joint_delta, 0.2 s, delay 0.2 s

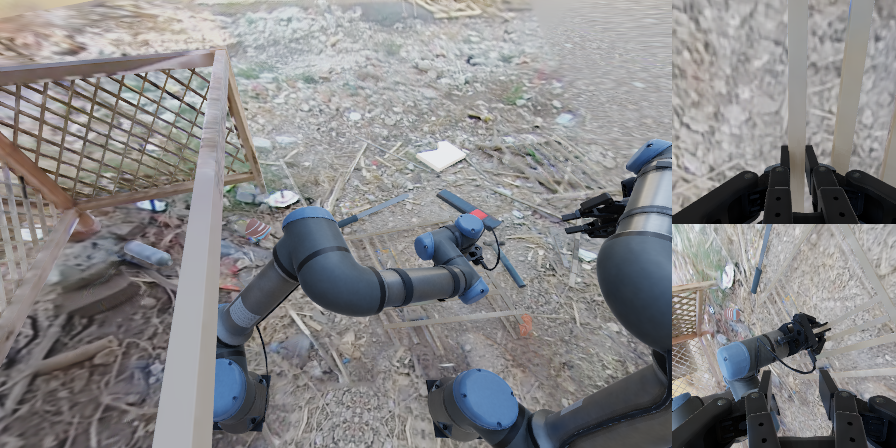R joints -133 -106 -73 -125 134 -37, 388 -601 365, 17 78 -60, -28 -55 -79, 42. L joints 22 -46 72 -116 -90 9, 399 -343 35, 0 -1 -100, -98 -21 0, 14. Camera -102 22 920, 65 3 -76, 3 -100 -1

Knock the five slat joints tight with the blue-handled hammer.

R500500500500500500501 L500504502496500500486
